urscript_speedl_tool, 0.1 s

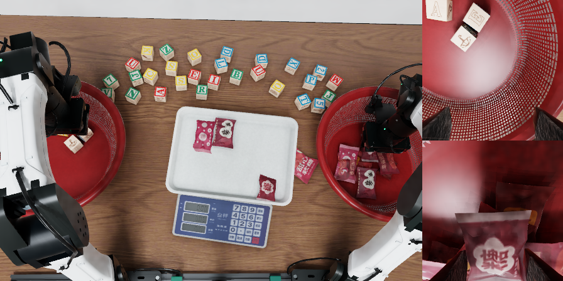R 451 869 311, -2 100 -2, 100 2 -5, 43. L -276 728 291, 0 100 -1, 100 0 1, 62. Camera 913, 4 94 35, 100 -4 0

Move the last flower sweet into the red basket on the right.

speedl(in_tool([0.000, 0.000, 0.000, 0.00, 0.00, 0.00]), a=5) # right
rq_move(144) # right
speedl(in_tool([0.000, 0.000, 0.000, 0.00, 0.00, 0.00]), a=5) # left
rq_move(97) # left
